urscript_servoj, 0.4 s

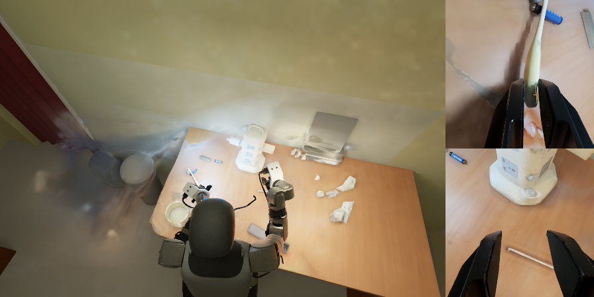R joints -43 -24 -9 -18 -39 85 76, 348 -191 152, 68 28 -68, 37 -93 -1, 38. L joints -25 6 -17 1 -62 -3 65, 346 108 26, 73 22 -64, 64 -54 55, 11. Camera -128 -25 1074, 56 3 -83, 5 -100 0
servoj([-0.7497, -0.4245, -0.1587, -0.3122, -0.6799, 1.4885, 1.3218]) # right
rq_move(137) # right
servoj([-0.4324, 0.0968, -0.2993, 0.0161, -1.0821, -0.0438, 1.1423]) # left
rq_move(221) # left

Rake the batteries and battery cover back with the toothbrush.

rq_move(134) # right
servoj([-0.4404, 0.0994, -0.3261, -0.1742, -1.0778, 0.0195, 1.3190]) # left
rq_move(255) # left
